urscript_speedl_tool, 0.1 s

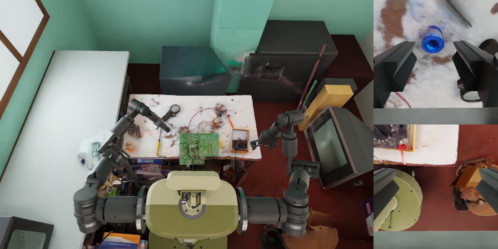R 453 1240 538, 0 100 0, 100 0 -1, 78. L -123 1333 731, 27 94 22, -64 0 77, 41. Camera 1375, 1 87 49, 100 -1 0

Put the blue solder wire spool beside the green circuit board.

speedl(in_tool([0.000, 0.000, 0.000, 0.00, 0.00, 0.00]), a=5) # right
rq_move(0) # right
speedl(in_tool([0.021, -0.004, 0.051, 0.00, 0.00, 0.00]), a=5) # left
rq_move(115) # left
